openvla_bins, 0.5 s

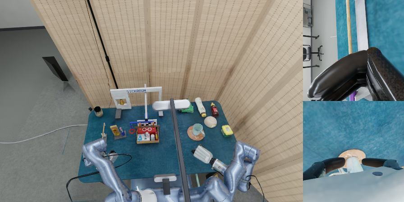R 333 365 1028, 0 23 97, -90 -42 10, 27, tips -6 96 116, -23 116 144, -25 79 89, -39 79 74, -58 82 68. L -364 434 1146, -72 10 69, 65 47 60, 43, tips 5 91 126, 24 126 145, 24 77 86, 39 75 74, 56 75 66. Camera 1249, -3 -62 -79

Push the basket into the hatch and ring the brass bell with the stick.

128 128 128 128 128 128 79 128 128 128 128 128 128 128 128 128 128 128 128 128 128 128 115 138 127 128 122 117 127 128 128 128 128 128 128 128 128 128 128 128 128 128 128 128
